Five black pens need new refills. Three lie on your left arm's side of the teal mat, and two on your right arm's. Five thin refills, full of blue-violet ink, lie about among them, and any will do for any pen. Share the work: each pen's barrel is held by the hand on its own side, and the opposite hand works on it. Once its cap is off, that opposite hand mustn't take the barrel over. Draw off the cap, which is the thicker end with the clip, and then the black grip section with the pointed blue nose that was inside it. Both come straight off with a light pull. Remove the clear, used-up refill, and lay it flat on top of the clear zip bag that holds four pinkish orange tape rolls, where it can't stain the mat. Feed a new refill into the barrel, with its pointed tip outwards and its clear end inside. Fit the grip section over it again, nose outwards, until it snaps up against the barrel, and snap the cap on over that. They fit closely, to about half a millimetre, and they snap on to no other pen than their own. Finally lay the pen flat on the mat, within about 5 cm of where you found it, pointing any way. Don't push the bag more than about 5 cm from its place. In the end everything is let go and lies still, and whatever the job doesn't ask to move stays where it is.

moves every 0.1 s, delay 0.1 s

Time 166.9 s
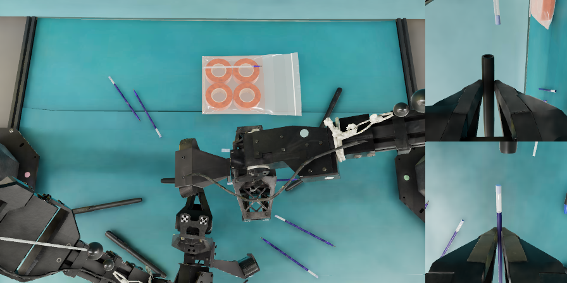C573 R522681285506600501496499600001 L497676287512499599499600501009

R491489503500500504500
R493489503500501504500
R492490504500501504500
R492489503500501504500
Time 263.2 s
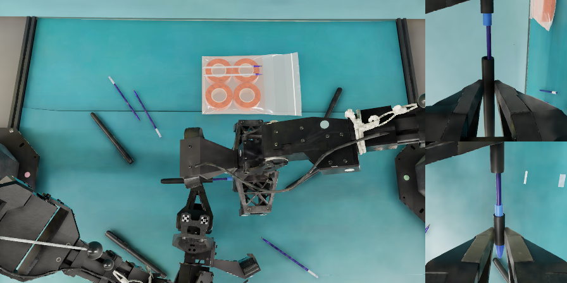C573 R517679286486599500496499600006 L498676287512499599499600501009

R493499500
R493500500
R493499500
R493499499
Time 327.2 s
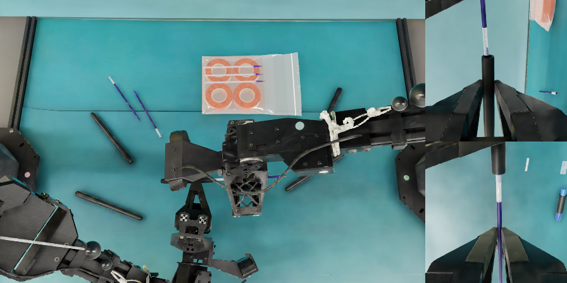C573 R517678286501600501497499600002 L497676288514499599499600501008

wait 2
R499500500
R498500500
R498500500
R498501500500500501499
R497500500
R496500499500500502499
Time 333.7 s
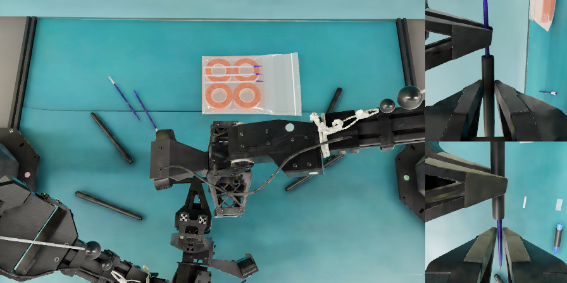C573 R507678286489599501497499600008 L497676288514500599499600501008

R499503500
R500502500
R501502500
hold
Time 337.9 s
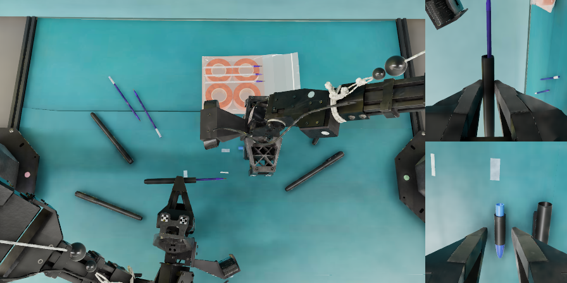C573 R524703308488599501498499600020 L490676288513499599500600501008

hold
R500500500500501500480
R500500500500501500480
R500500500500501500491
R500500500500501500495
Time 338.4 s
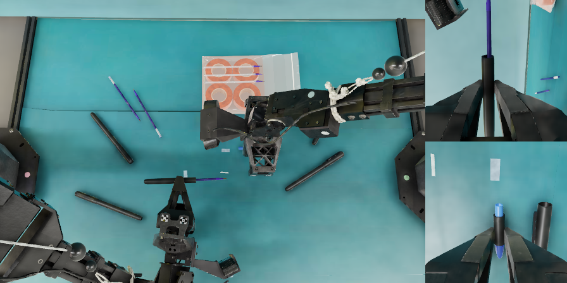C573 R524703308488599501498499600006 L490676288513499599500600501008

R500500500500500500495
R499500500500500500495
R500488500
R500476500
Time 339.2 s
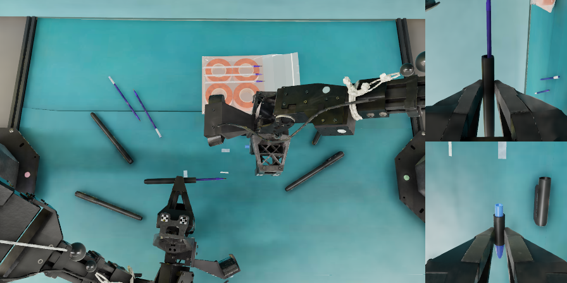C573 R527691304489599501500499600006 L490676287514499599500600501008

R507464451500496503495 L523502501
R500475458500497502495 L521505504
R493486473 L513505505
R487488485 L508505505
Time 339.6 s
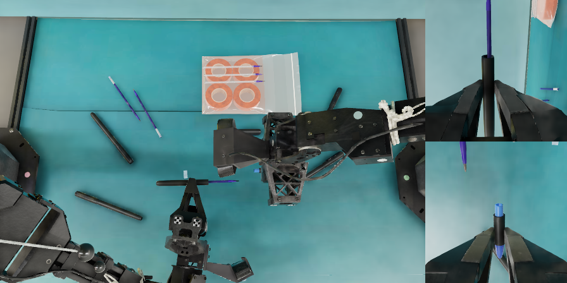C573 R530681289487599500498499600006 L496675287514500599501600500008

R489490493 L504505504
R493495496 L503505503
R495496496 L503506503
R496497496 L503506503
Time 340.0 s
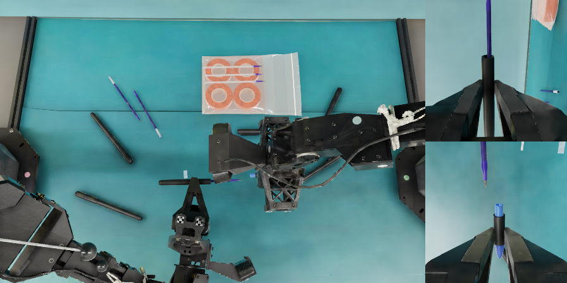C573 R528679288486599500498499600006 L497675287514500599501600500008

R496496496 L502504504
R496496496 L502502502
R497498496
R498499498
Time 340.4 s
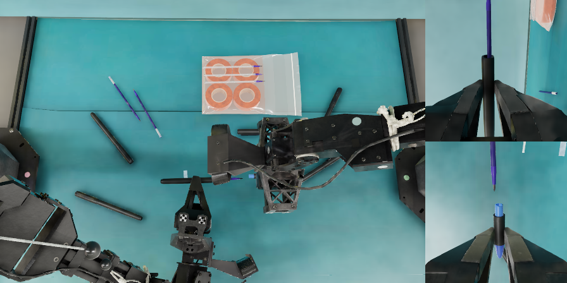C573 R527679287486599500497499600006 L497676288514499599500600501008

hold
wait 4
R497500499
R494499499
R495500499
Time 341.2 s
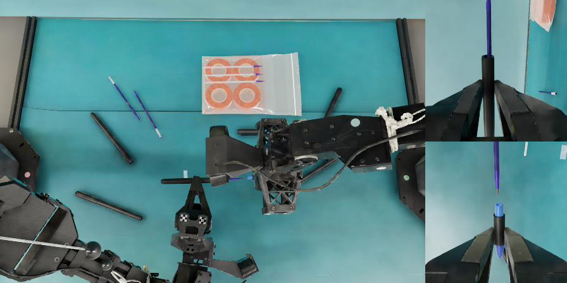C573 R526678287485599500497499600006 L497676288514499599500600501008

R494500499
R493500500
R493500500
R493499500
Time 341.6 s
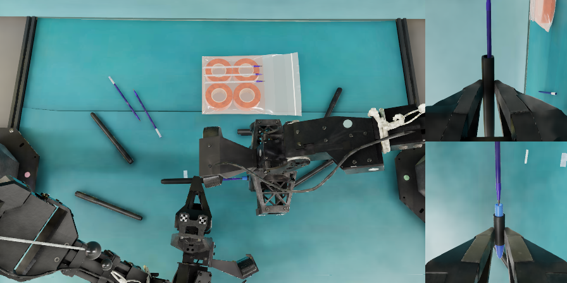C573 R523678286485599500497499600006 L497676288514499599500600501008

R493500500
R494500500
R492500500
R492500500
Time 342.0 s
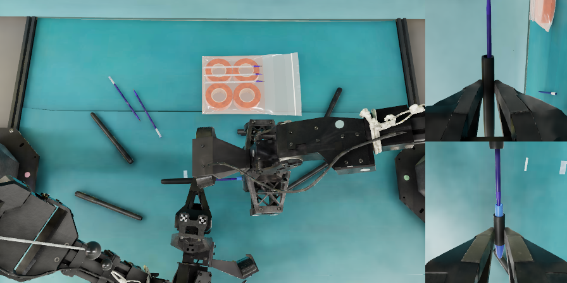C573 R521678286485599500497499600006 L497676288514499599500600501008

R493499500
R493499500
R493499500
R494499500
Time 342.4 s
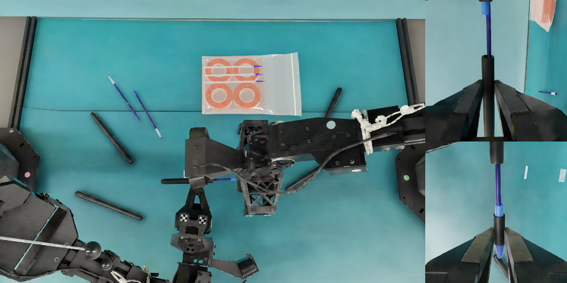C573 R519679286485599500497499600006 L497676288514499599500600501008

R493499500
R492499500
R494499500
R493498500
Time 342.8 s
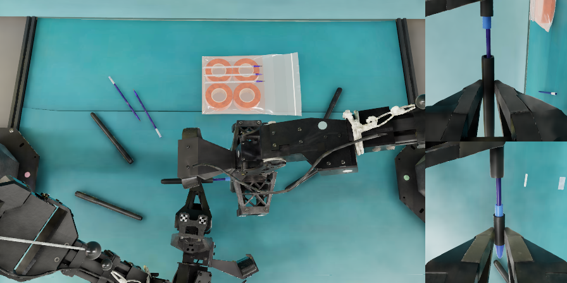C573 R516679286486599500497499600006 L497676288514499599500600501008

R492498500
R493499500
R493499500
R493498500
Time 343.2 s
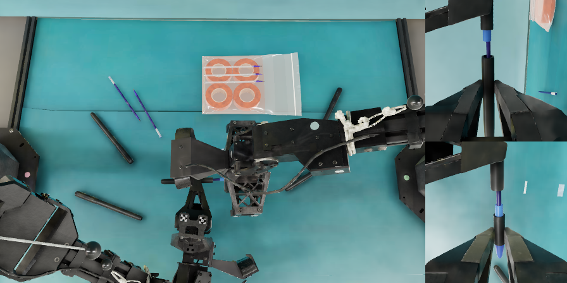C573 R514679286486599500497499600006 L497676288514499599500600501008

R494499500
R496498500
R498498500
hold
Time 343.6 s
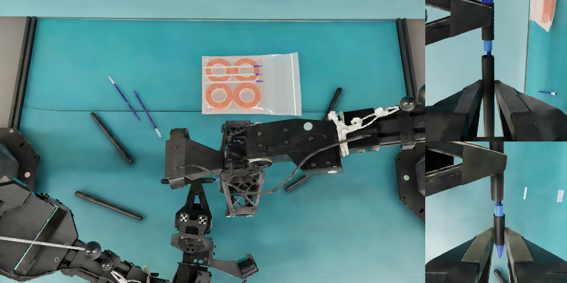C573 R512679286486599500497499600006 L497676288514499599500600501008

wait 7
R499500500
R498500500
R496501500
R495501499
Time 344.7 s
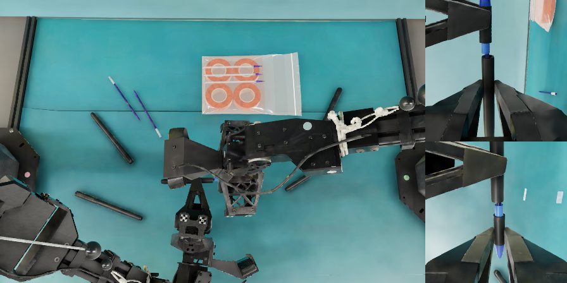C573 R511678286485599500497499600006 L497676288514499599500600501008

R494501500
R494501499
R493502499
R493501500
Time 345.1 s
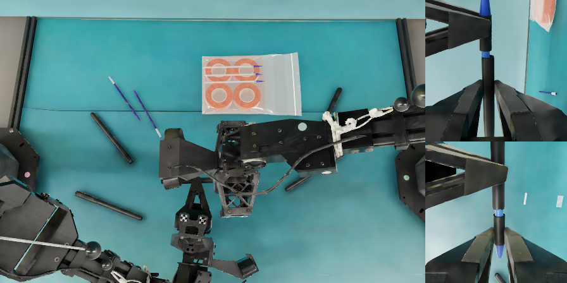C573 R510678286486599500497499600006 L497676288514499599500600501008

R492501500
R492500500
R494500500
R495500500
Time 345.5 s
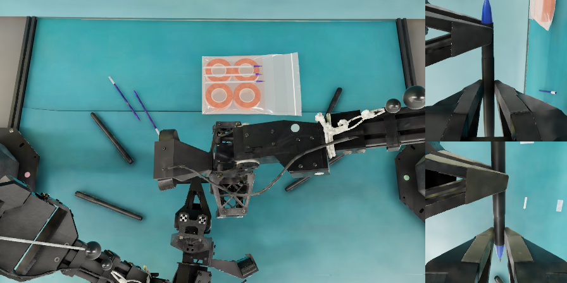C573 R508679286487599501497499600006 L497676288513500599500600501008

R496500500
R496500500
R496499500
R496499500
R496499500
R496500500
R498499500500500501515
R499499501500500501515
R498490500500500501515
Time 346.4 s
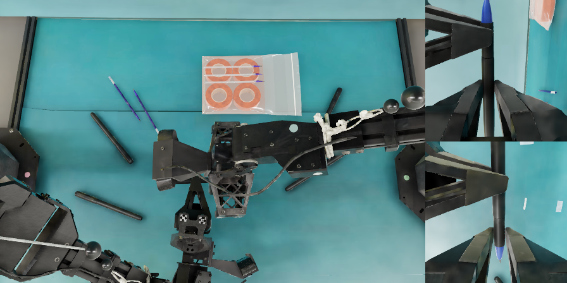C573 R508679286486599501497499600013 L497676288513499599500600501008

R499479500500500500506
R499479515500500500505
R498481530
R506495549500501499500
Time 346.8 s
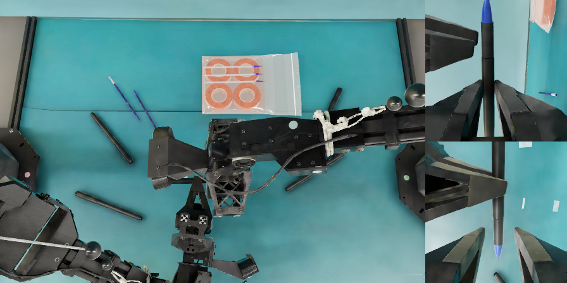C573 R507675287487599501496499600025 L498676288514499599500600501008

R515507562500503497500
R530521560500503494500
R540531551500503491500
R541538542500503491500
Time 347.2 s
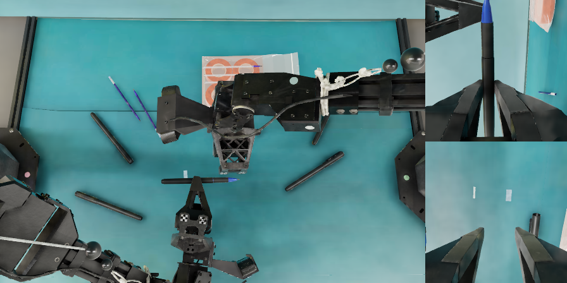C573 R512679305492600501497499600026 L497676288514499599500600501008

R538541536500502492500
R526540524500502495500
R517541513500501496500
R510533505
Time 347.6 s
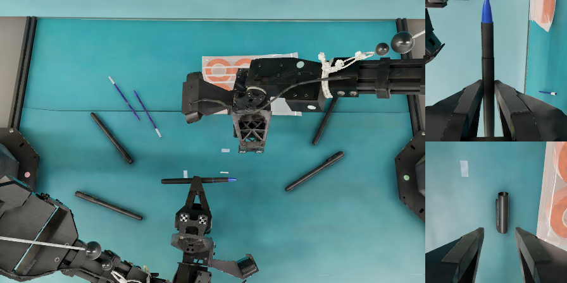C573 R522691316498600501500499600026 L497676288514499599500600501008

R508525502
R508516501
R507510500
R507507500
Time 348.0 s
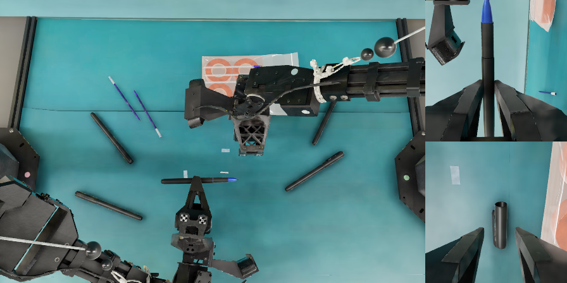C573 R522697316498600502500498600026 L497676288514499599500600501008

R508506501
R508506501
R508506501
R506504501
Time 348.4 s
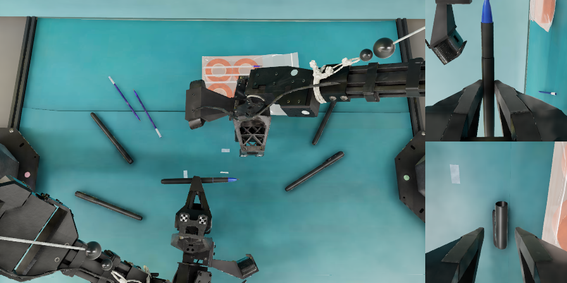C573 R523698316499600501499499600026 L497676288514499599500600501008

R504502501
R502501501
hold
hold
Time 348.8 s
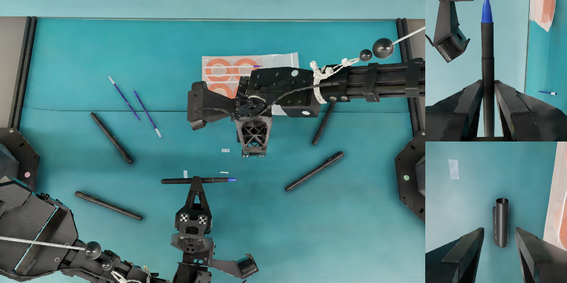C573 R524699316500600501499499600026 L497676288514499599500600501008

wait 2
R500503501500501500500
R500507501
R500508502500502500500
R500508501
R500508500
R500508500
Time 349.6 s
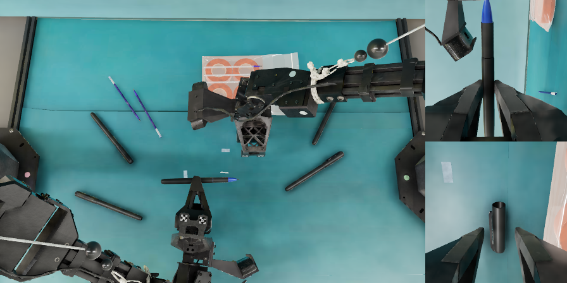C573 R524702317501600501500499600026 L497676288514499599500600501008

R499504500
R499502500
hold
hold
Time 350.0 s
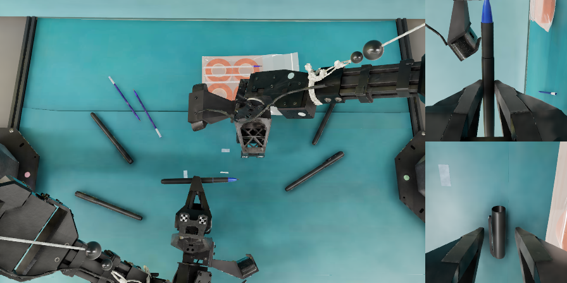C573 R524703317501600501500499600026 L497676288514499599500600501008

hold
R500500500500501501474
R501500500500501500474
R500499500500500500487
R500499499500500500489
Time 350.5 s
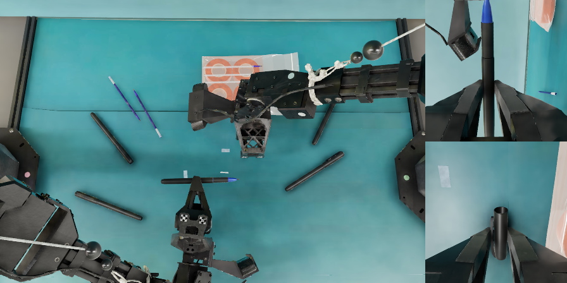C573 R524703317500600501501499600012 L497676288514499599500600501008

R500499500500500500489
R500499500500500500489
R500486500
R500472499
R504457481500499501490
R503444463501498504490
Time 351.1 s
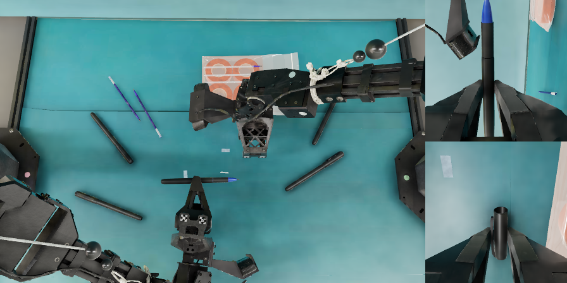C573 R526700316503600500502500600012 L497676288514499599500600501008

R507445443501495504490
R509453429500493503490
R505465436500494502490
R500473447500496501490
